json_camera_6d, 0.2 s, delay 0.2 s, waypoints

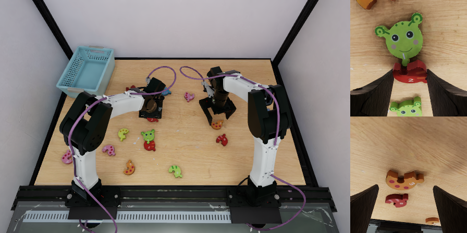R 199 12 937, -1 49 87, 94 -30 18, 85. L -110 -3 956, 1 7 100, 100 8 -1, 49. Camera 849, 0 -50 -86
{"right": {"position": [0.199, 0.012, 0.937], "rotation": [-0.351, -0.818, 0.455, 0.936, -0.303, 0.178], "gripper": 0.085}, "left": {"position": [-0.110, -0.003, 0.956], "rotation": [0.080, -0.994, 0.068, 0.997, 0.079, -0.015], "gripper": 0.049}}

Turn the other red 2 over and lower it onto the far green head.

{"right": {"position": [0.200, 0.025, 0.950], "rotation": [-0.346, -0.815, 0.464, 0.938, -0.295, 0.182], "gripper": 0.086}, "left": {"position": [-0.108, -0.009, 0.959], "rotation": [0.073, -0.995, 0.064, 0.997, 0.072, -0.013], "gripper": 0.037}}
